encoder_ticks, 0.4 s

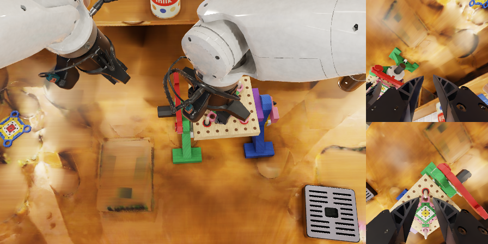R joints 35 -77 -45 -97 42 10 57, 399 -34 169, 2 0 -100, 67 74 1, 31. L joints -56 -66 71 -100 57 -38 17, 465 164 220, 21 -17 -96, 67 74 1, 31. Camera 94 39 784, 42 -1 -91, -4 -100 0
2450,1167,1539,950,2526,2156,2698,31,1415,1294,2861,908,2695,1621,2237,31

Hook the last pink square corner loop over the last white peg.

2440,1165,1535,949,2523,2159,2689,31,1415,1294,2861,908,2695,1621,2237,31
